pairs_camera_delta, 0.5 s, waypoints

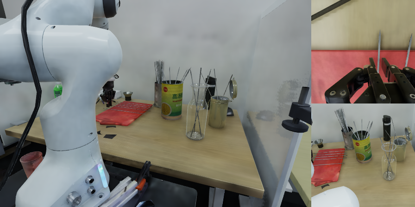R -309 9 1074, -4 95 31, 35 -28 89, 20. Camera 386, 0 -95 -31

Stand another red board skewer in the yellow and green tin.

position x=+4 y=+9 z=+9 rotation rx=-0.3 ry=+0.4 rz=-2.6 grip=-1
